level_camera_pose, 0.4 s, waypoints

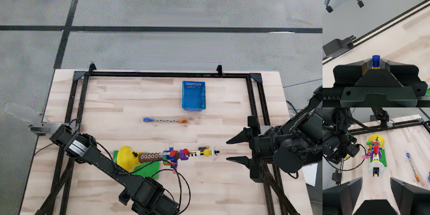R 212 698 173, -80 60 5, 13 9 99, 48. L -61 931 -7, -9 94 -32, -87 8 49, 12. Camera 1045, 0 91 42, 100 0 0
R553674293420560505513509599048 L485733248491594468413508549012

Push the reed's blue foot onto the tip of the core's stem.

R553674293420560505513509599049 L477713244494591460416517551000
